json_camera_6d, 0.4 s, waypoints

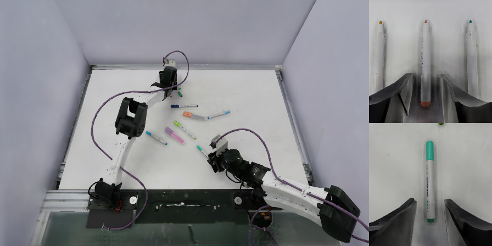R 127 154 952, -54 -29 79, 77 -55 32, 33. L -88 -223 1203, -3 -45 89, 100 -1 2, 38. Camera 954, 1 -50 -87
{"right": {"position": [0.127, 0.154, 0.952], "rotation": [-0.340, -0.787, -0.515, 0.773, -0.545, 0.324], "gripper": 0.033}, "left": {"position": [-0.088, -0.223, 1.203], "rotation": [0.001, -0.891, -0.454, 1.000, -0.012, 0.025], "gripper": 0.038}}

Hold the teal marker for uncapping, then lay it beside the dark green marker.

{"right": {"position": [0.127, 0.168, 0.976], "rotation": [-0.357, -0.781, -0.513, 0.762, -0.561, 0.324], "gripper": 0.032}, "left": {"position": [-0.087, -0.238, 1.178], "rotation": [-0.004, -0.874, -0.486, 1.000, -0.011, 0.011], "gripper": 0.040}}
